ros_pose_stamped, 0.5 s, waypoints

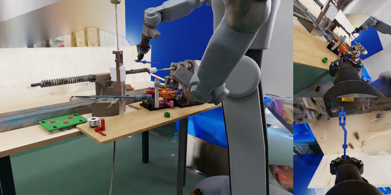R 635 -362 179, 44 -24 -87, 47 88 0, 9. L 218 57 79, 53 -77 -36, -40 -59 70, 15. Camera -71 926 307, 44 -86 -25, -89 -45 0
right_pose: {position: {x: 0.6347, y: -0.3619, z: 0.1787}, orientation: {x: 0.237, y: 0.936, z: -0.063, w: 0.252}}
right_gripper: {position: 0.0088}
left_pose: {position: {x: 0.2185, y: 0.0569, z: 0.0791}, orientation: {x: 0.822, y: -0.052, z: 0.348, w: 0.449}}
left_gripper: {position: 0.0149}

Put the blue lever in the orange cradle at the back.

right_pose: {position: {x: 0.5500, y: -0.2214, z: 0.2594}, orientation: {x: 0.016, y: 0.962, z: 0.041, w: 0.268}}
right_gripper: {position: 0.0000}
left_pose: {position: {x: 0.2185, y: 0.0569, z: 0.0791}, orientation: {x: 0.821, y: -0.052, z: 0.348, w: 0.449}}
left_gripper: {position: 0.0000}
